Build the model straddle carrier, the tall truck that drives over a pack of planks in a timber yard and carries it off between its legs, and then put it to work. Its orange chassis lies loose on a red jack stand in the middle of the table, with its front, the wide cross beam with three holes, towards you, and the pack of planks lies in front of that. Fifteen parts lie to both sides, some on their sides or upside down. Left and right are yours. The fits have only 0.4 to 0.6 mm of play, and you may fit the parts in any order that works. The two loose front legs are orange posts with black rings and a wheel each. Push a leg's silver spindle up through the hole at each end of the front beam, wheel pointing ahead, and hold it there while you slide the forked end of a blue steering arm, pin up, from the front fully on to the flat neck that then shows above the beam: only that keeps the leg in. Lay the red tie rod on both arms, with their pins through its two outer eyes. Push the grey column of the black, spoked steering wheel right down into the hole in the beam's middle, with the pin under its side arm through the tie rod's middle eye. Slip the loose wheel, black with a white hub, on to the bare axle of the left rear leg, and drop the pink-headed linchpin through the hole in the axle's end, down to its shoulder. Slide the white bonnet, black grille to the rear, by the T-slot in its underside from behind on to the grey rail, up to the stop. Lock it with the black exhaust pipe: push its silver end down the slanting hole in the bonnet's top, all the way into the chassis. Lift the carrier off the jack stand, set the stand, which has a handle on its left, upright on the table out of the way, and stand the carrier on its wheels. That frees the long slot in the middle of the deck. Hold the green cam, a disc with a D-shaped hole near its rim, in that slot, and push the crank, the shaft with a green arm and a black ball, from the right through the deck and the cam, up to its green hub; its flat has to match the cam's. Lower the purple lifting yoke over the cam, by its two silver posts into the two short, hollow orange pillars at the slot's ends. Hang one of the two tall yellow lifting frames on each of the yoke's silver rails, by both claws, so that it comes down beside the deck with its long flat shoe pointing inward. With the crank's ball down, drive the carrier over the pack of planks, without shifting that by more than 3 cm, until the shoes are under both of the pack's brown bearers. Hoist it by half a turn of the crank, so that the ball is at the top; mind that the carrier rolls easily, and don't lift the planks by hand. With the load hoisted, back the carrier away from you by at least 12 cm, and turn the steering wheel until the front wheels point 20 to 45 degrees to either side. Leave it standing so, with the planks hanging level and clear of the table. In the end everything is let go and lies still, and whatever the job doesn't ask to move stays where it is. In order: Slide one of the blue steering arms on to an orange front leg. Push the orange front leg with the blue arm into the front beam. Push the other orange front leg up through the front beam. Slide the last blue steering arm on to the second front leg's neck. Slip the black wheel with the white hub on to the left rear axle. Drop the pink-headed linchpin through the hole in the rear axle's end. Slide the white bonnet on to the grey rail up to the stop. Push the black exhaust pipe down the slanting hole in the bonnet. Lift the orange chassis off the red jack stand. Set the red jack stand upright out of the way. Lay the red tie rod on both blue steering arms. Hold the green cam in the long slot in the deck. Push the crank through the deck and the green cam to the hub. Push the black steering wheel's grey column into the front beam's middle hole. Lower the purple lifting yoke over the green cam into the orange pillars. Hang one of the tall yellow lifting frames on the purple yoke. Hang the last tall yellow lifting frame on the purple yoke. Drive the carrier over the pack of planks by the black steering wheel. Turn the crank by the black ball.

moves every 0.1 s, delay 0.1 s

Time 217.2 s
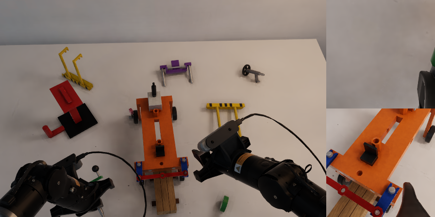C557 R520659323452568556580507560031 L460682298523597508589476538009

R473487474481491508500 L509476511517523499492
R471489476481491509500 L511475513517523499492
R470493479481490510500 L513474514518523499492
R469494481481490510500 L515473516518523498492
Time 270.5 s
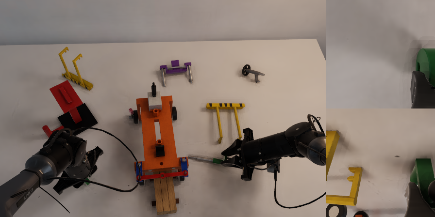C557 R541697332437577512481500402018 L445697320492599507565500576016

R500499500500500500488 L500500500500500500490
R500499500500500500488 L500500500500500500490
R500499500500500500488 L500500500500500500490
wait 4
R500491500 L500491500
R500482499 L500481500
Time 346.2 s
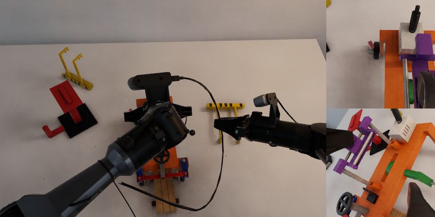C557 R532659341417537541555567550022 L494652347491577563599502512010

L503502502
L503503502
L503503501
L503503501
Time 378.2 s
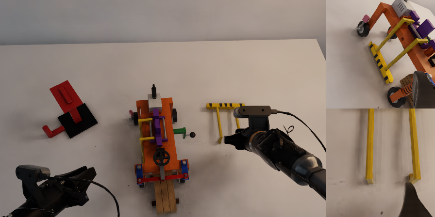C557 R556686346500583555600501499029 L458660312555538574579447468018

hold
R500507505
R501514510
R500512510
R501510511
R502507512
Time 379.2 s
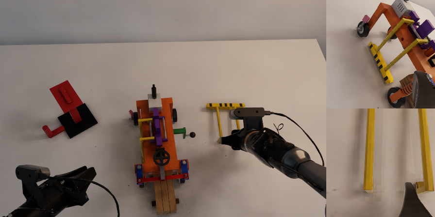C557 R555694349500584554600500500029 L458660312555538574579447468018

R503503509
R503502509
R502501509
R502501508
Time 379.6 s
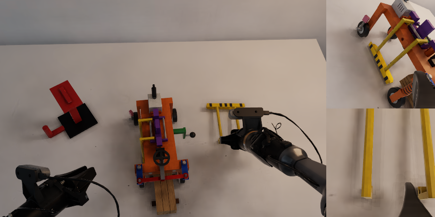C557 R555697350500584554600500500029 L458660312555538574579447468018

R502499507502501500493
R502498506502501500493
R502497505502501500495
R502496504
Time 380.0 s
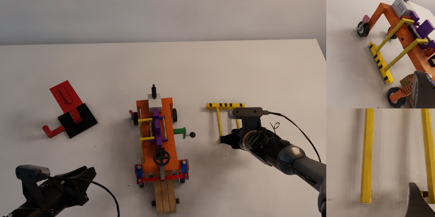C557 R555698351500584554600500500023 L458660312555538574579447468018

R502497504
R502497503
R502497503501501500494
R501497503501501500494
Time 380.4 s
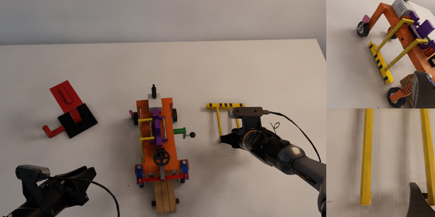C557 R555697352500584555600500499021 L458660312555538574579447468018

R501498502
hold
hold
hold
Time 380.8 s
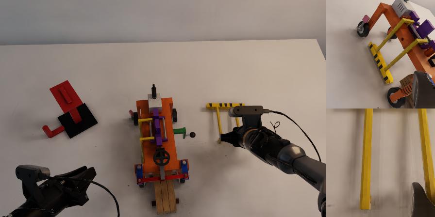C557 R555697353501583556600500499017 L458660312555538574579447468018

R500500499499500500483
R501500499499500500483
R501500499499500500493
R500501499500500500493
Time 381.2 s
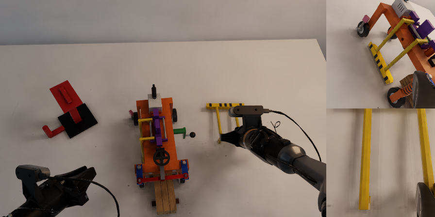C557 R556697353500583556600500499008 L458660312555538574579447468018

R500501499500500500493
hold
hold
hold
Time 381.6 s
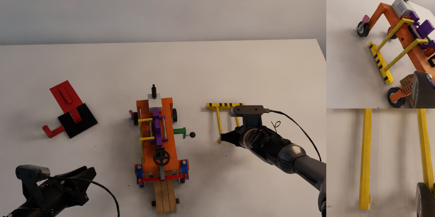C557 R556697353500583556600500499008 L458660312555538574579447468018

hold
R500494499
R500486500
R499477500499503501493
R498470501499506502493
R493464500498510506493
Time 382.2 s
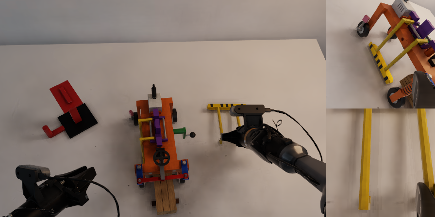C557 R556694352502584553600500496008 L458660312555538574579447468018

R488463497497513509493
R485468493495515513493
R483473490493516515493
R483478488492515516493
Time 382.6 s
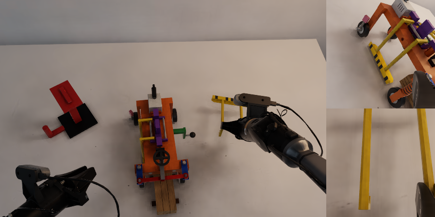C557 R554685350503588548598507481008 L458660312555538574579447468018

R483480487492515517493
R483482488492515518493
R484482489493515519493
R485482491493516519493
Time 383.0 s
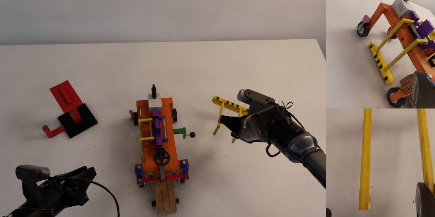C557 R550681346496592538591520463008 L458660312555538574579447468018

R485481492493515519493
R485481494493515519493
R485481494493514519493
R485481495493514520493
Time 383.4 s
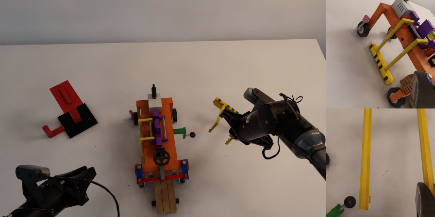C557 R546678342484594530579530446008 L458660312555538574579447468018

R485480495492514520493
R485479497492514520493
R485479497492514520493
R484480498492513520493
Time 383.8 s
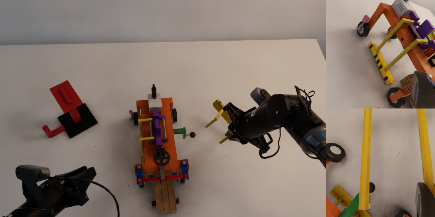C557 R542674340471593524562537431008 L458660312555538574579447468018

R484481499492513520493
R483482500491512520493
R483483500490512520493
R483486500489511519493
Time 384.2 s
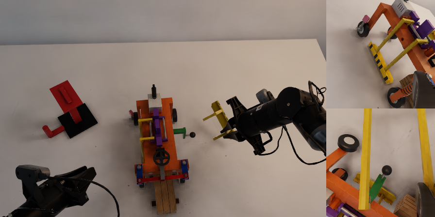C557 R538670339456588520542540419008 L458660312555538574579447468018

R482489501488511519493
R482492502487511519493
R482494502486511519493
R482496501486511518493
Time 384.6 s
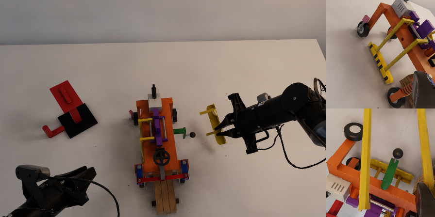C557 R533668339443580515524534409008 L458660312555538574579447468018

R482497502486510517493
R483500501486510515493
R483503500485509514493
R484505499485509513493
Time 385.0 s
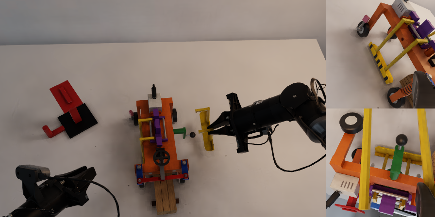C557 R528668340432573511509523403008 L458660312555538574579447468018

R485507499485508512493
R482505498488505510493
R478503497491501507493
R472500496495497505493
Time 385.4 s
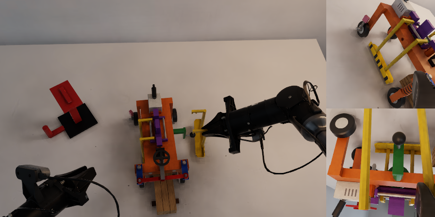C557 R525671340426567508499509400008 L458660312555538574579447468018

R467497497497494504493
R475494499499495503493
R477493499500495503493
R479494498500495503493
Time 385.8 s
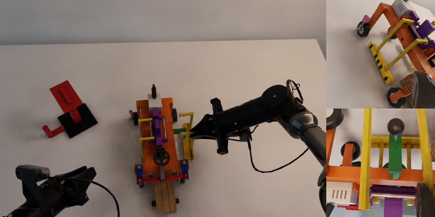C557 R517672339425566502503506400008 L458660312555538574579447468018

R479495499499495502493
R482495498499496502493
R484495498499497502493
R486496498500497502493
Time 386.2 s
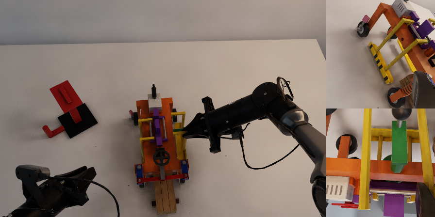C557 R512672339425566499507506400008 L458660312555538574579447468018

R487497499501497502493
R487497499501497502493
R489496499501497502493
R490496501504498502493
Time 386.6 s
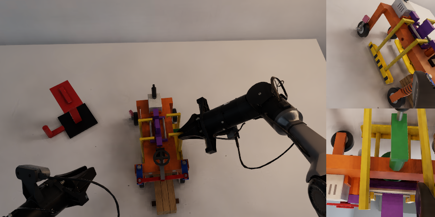C557 R510672339425566497509506401008 L458660312555538574579447468018

R491496503507499502493
R493497503507499502493
R494496502504500502493
R495495500502500502493
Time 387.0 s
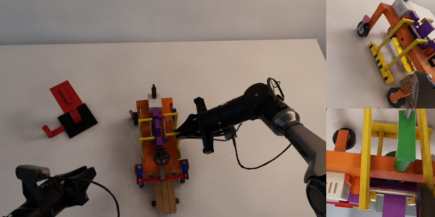C557 R508673340425566499510511401008 L458660312555538574579447468018

R495494499
R495494499
R495494500
R496495500
R497496499
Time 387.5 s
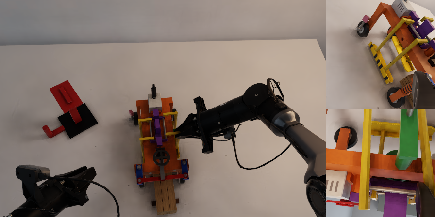C557 R508672340424565500510511401008 L458660312555538574579447468018

R499497499
hold
hold
hold
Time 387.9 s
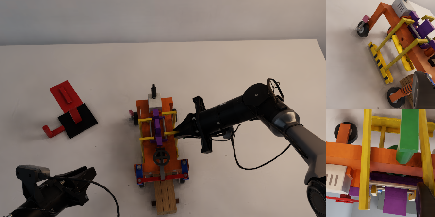C557 R507671340423564500510512401008 L458660312555538574579447468018

hold
R499501500
R498501500
R498502500
R499503500
R499504500
R500505501
R500505501
R500506501
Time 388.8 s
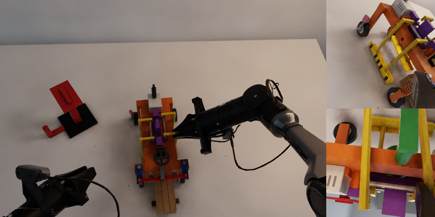C557 R507672339423564501510513401008 L458660312555538574579447468018

R499505500
R500505501
R500505501
R500504501
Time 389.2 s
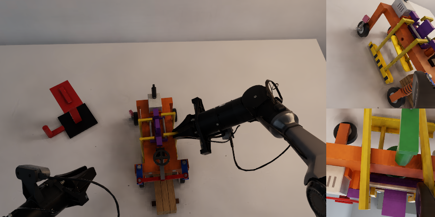C557 R507672339423564501510513401008 L458660312555538574579447468018

R500504500
R500504500
R500504500
R500503500
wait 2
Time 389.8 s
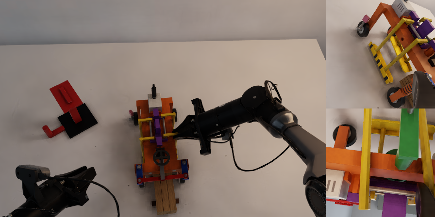C557 R507673339423564501510512401008 L458660312555538574579447468018

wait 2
R500500499
R500500497
R500500497
R500500497
R500499497
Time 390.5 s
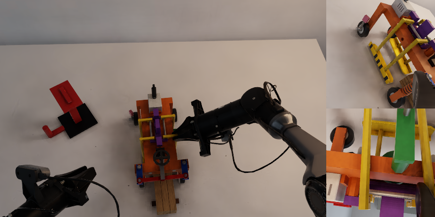C557 R506674339423564500510512401008 L458660312555538574579447468019

R501498497
R501498496498499499493
R501498496494499499493
R501498495491499499493
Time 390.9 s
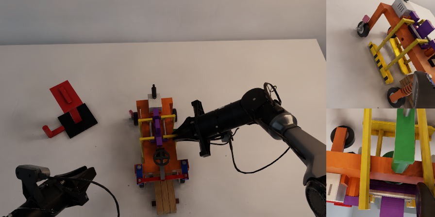C557 R506674339423564500509511401008 L458660312555538574579447468019

R500498494489498499493
R500500494491498499493
R500502495494498499493
R500501496497499499493
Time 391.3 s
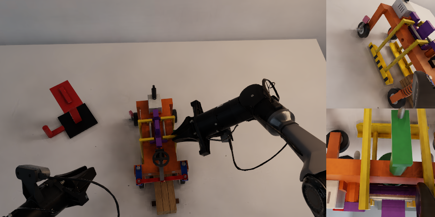C557 R506674338424565495509503400008 L458660312555538574579447468019

R500501496
R501501497
R501501497
R501501497
R501501497
R501501497
R501500498
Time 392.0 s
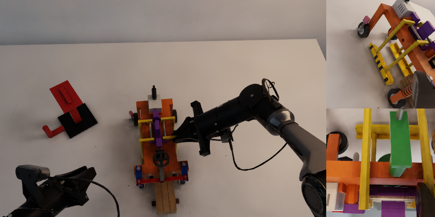C557 R506674337424565494510502400008 L458660312555538574579447468019

hold
hold
hold
hold
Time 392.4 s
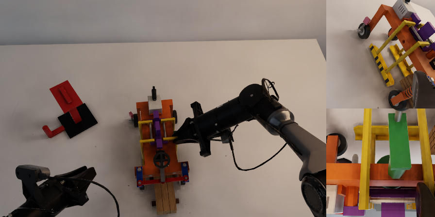C557 R506674337425565493510501401008 L458660312555538574579447468019

R500499500500500501514 L505499501500504502500
R500500499500500500512 L510498502501508503500
R506494499500500500509 L517497504502514506505
R513489501 L523498504502519508500
R524483498504502501500 L526500503503522509510
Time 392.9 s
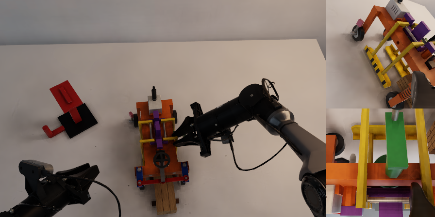C557 R507674336424565491511500401018 L461658313560538571578451461022

R533479496509503501500 L528501502504523510508
R538484488512505501513 L525502501504521509511
R539492481513505501513 L521502500504519508508
R539497478514506501507 L518503500503517508500
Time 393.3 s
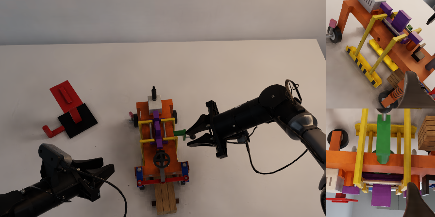C557 R516669333424565497509507401027 L468658315570542558571460443035

R534505476515505499509 L518502499504517507508
R528511474515504497509 L517503499504516507507
R525515471515503496505 L516503499504516507500
R518512481512503497500 L512503499502512505500
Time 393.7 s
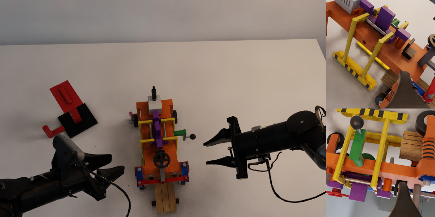C557 R527670323424565508507520402039 L473658315575545548564468430043

R512517482511502496500 L512503499502513505508
R508524481512502495500 L513503499503514506508
R508529477512502494500 L515503500504515507500
R506522485510501495500 L511503499503511505500
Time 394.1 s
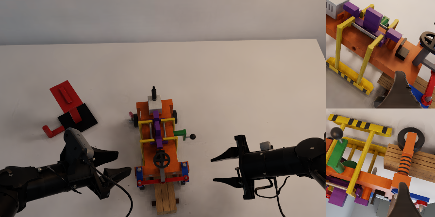C557 R530676315426566516507531405039 L477658315578548540556474421050

R504511494506501497500 L513504500503514506508
R503503501504501498500 L516504500505518508508
R502501501503502499500 L520503501506522510508
R502501501 L520503501507522510500
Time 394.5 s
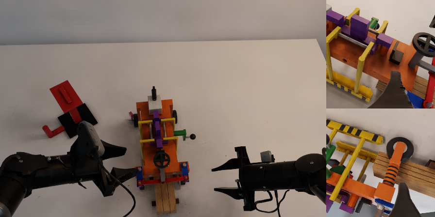C557 R531680312428567519509536407039 L481658316580551530545482412059

R502501501 L514504500504516507500
R502501501 L512504500504514507500
L512504501504514507500
L512503502504514507500
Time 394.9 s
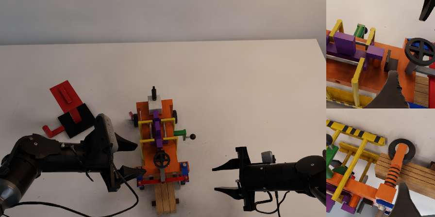C557 R531680312429567521508537408039 L486658317580556520530491405061

L508504500503510505500
L507504500502509504500
L508503500503510505500
L509503501503511505500
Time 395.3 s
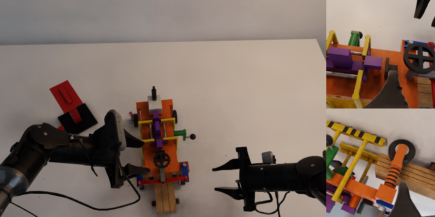C557 R531680312429567521508537408039 L489658318579559514520496402061

L509503501504511506500
L507504500502509505500
L504504499501506503500
L502504499500504502500
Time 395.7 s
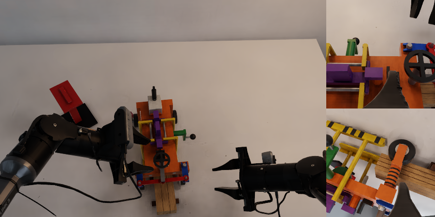C557 R531680312429567521508537408039 L491657319577563509511501401061

L501504499
L501504499
L501504499
L501503499
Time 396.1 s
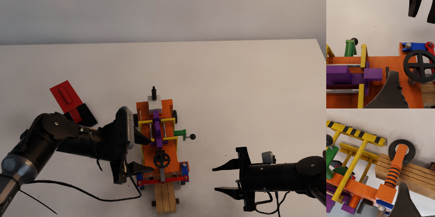C557 R531680312429567521508537408039 L491658319577563508509501400061

L501502500
hold
hold
hold
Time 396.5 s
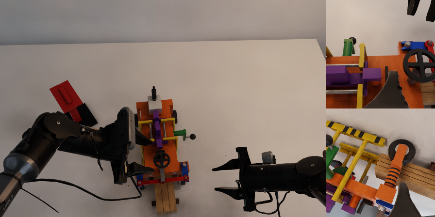C557 R531680312429567521508537408039 L492658319577564506508501400061

hold
L506505500
L511509500499499499500
L513511501
L512511503
L510510504
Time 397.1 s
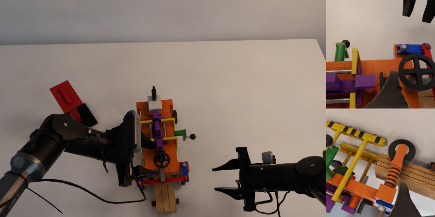C557 R531680312429567521508537408039 L495661317577564504505500400061

L508508504
L507507504
L506506504
L506506503
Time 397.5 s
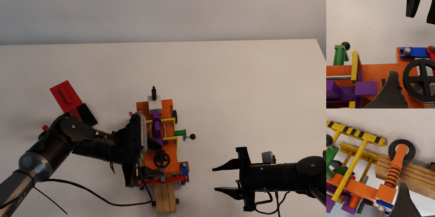C557 R531680312429567521507537408039 L497663318577564505506500400061

L506506503
L504505503
L502504503500498500491
L500503503500498500491
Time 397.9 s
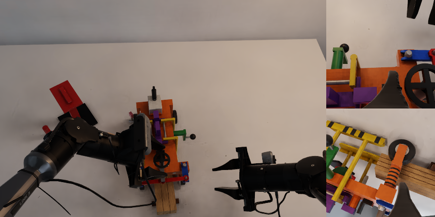C557 R531680312429567521507537408039 L499664318577564505506500400060

L500502503500498500494
L500501503
L500501503
L500501503
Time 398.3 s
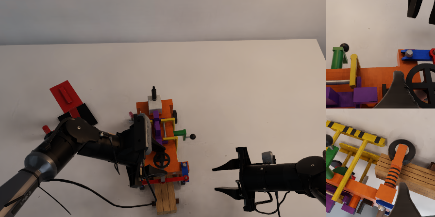C557 R531680312429567521507537408039 L499664318577564505506500400053

L500501502500498499494
L500501501500499499494
hold
hold
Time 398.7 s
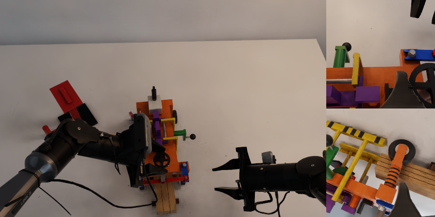C557 R531680312429567521507537408039 L499665319577563506508500400048

hold
hold
L499500500500500500460
L499500500500500500460
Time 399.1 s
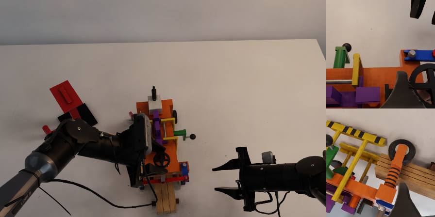C557 R531680312429567521507537408039 L499665319577563506508500400043

L500500500500500500462
L500500500500500500462
L500500500499500500462
hold
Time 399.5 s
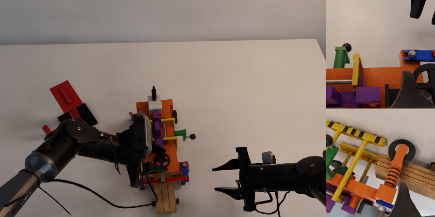C557 R531680312429567521507537408039 L499665319577563506508500400039

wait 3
L501500495500497500490
L501499490500493500490
L501500483500491500490
L503500476499492501490
L504500471499497501490
L504500470500500500490
